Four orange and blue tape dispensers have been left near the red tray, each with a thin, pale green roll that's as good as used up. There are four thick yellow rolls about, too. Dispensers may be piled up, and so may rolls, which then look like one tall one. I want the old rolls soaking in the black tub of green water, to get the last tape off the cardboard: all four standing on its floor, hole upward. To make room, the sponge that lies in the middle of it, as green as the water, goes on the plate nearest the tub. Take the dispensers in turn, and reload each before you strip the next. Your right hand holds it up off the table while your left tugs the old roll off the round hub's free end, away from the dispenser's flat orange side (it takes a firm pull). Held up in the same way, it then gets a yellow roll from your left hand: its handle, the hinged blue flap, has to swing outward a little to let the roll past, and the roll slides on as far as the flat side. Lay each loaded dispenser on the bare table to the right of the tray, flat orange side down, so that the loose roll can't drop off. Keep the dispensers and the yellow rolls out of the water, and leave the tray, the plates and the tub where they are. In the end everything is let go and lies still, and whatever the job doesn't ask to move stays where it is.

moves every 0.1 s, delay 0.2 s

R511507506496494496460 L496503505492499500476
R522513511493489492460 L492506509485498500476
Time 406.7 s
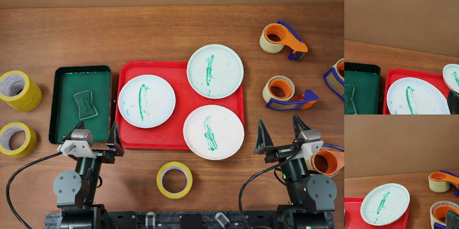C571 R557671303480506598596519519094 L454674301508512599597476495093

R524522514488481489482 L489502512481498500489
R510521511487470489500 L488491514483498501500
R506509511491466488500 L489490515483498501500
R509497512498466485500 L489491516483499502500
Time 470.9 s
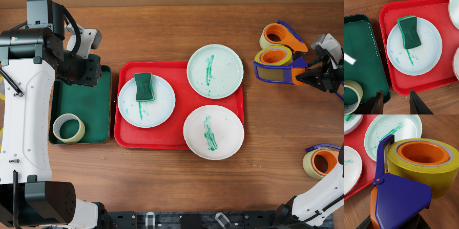C571 R584677336437573526556519581034 L453652326519594527597485482025

R511537490503501509490
R510538493505501509490
R514544494507502510490
R508538490503501510490
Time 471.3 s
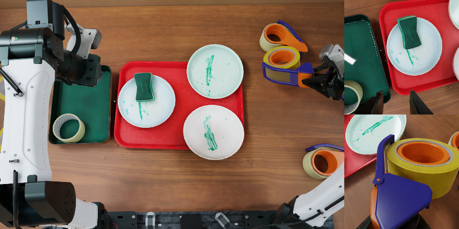C571 R592686337437569536558510581034 L453652326519594527597485482025

R503538488501501510490
R500535490502500509490
R499535490502501509490
R498533488500501509490
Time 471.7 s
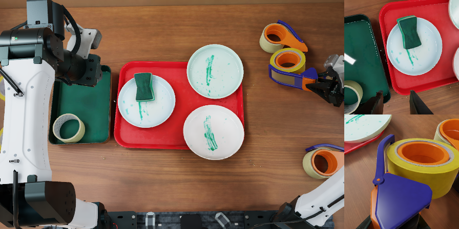C571 R599697338438565544560503580033 L453652326519594527597485482025

R494529487498500509490
R491525488497500509490
R489524487497500509490
R490525486496500508490
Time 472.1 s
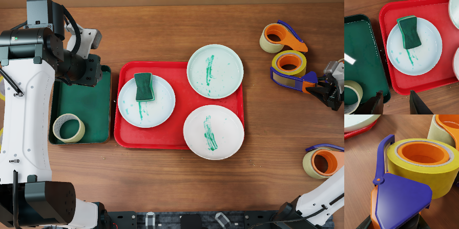C571 R602704339438562548560499580033 L453652326519594527597485482025

R490524485494500508490
R490526485493500507490
R490528485493500506490
R490530484493500506490
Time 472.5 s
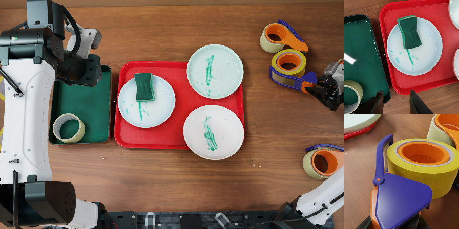C571 R602705340436559550560498580033 L453652326519594527597486482025

R489531482491500506490
R489530481490500505490
R489529482490500504490
R490529481490500504490
